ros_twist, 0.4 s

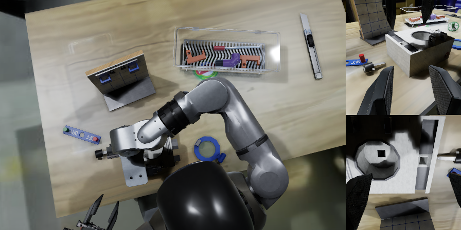R 194 76 102, -1 4 -100, 28 96 4, 81. L 108 189 91, 64 -76 -13, -77 -64 0, 36. Camera 100 19 931, 15 -8 -99, -46 -89 0

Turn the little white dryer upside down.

right_twist: {linear: {x: -0.008, y: 0.012, z: -0.014}, angular: {x: -0.09, y: -0.02, z: 0.00}}
right_gripper: {position: 0.082}
left_twist: {linear: {x: -0.007, y: 0.001, z: 0.001}, angular: {x: 0.02, y: -0.01, z: 0.02}}
left_gripper: {position: 0.036}
